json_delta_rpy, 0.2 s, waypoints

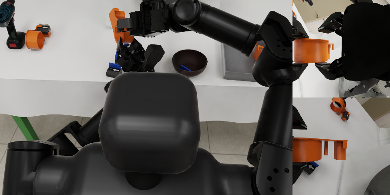R 593 98 161, 60 56 -57, 46 -82 -33, 64. L 584 100 116, 87 41 27, 48 -82 -32, 47. Camera -216 -22 685, 68 5 -74, 5 -100 -2

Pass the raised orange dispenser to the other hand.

{"right": {"position": {"x": -5.1, "y": -10.3, "z": 4.9}, "rotation": {"roll": -0.7, "pitch": -0.2, "yaw": -0.7}, "grip": 0.64}, "left": {"position": {"x": -3.6, "y": 5.6, "z": 6.8}, "rotation": {"roll": 0.5, "pitch": 2.0, "yaw": -3.4}, "grip": 0.00}}
